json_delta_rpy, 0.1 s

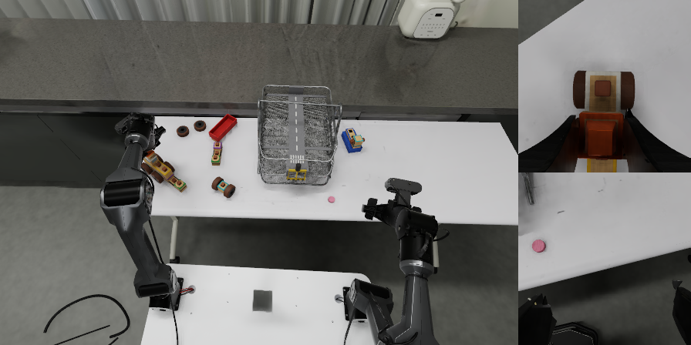R 214 -340 202, 54 -12 -83, -20 -98 1, 87. L 435 426 140, 21 31 -93, 82 -58 -1, 30. Camera -130 -2 938, 52 3 -85, 5 -100 -1

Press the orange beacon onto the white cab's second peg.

{"left": {"position": {"x": -0.6, "y": 0.2, "z": -1.0}, "grip": 0.17}}
